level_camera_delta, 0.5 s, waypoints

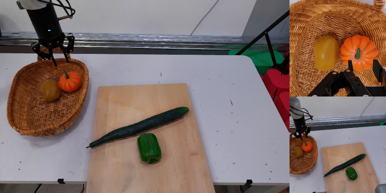R -299 485 580, 0 100 0, 88 0 48, 39. Camera 627, 1 76 65, 100 -1 0

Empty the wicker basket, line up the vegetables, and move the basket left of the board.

R502556500499498500501
